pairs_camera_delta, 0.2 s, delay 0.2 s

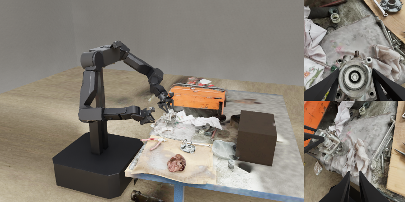R 9 131 1783, 74 37 57, 8 78 -61, 15. L 131 69 1918, 46 87 -16, -70 25 -67, 56. Camera 855, 0 -94 -34

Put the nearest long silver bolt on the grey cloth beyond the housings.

R: position x=-3 y=+9 z=+2 rotation rx=+0.5 ry=+0.5 rz=+1.7 grip=+1 | L: position x=-2 y=+3 z=+2 rotation rx=+0.1 ry=-0.1 rz=+0.6 grip=+29
